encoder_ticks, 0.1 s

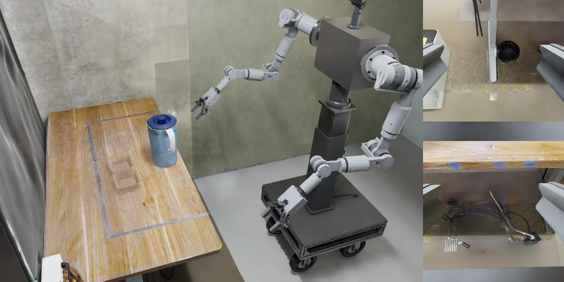R joints 108 -85 -64 -80 12 53 -9, 744 -440 113, 73 1 -68, 1 -100 0, 74. L joints 79 97 -97 -81 11 45 -17, 678 470 47, 72 -1 -70, 0 -100 1, 74. Torso joints 147. Base. Camera 1285 1489 1288, -27 -78 -56, -95 32 0
3277,1081,1315,1133,2189,2654,1941,74,2949,3151,940,1125,2176,2557,1851,74,147,0,0,2048

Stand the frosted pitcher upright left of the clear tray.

3277,1080,1315,1133,2189,2654,1941,74,2944,3146,948,1123,2169,2565,1851,74,147,0,0,2048
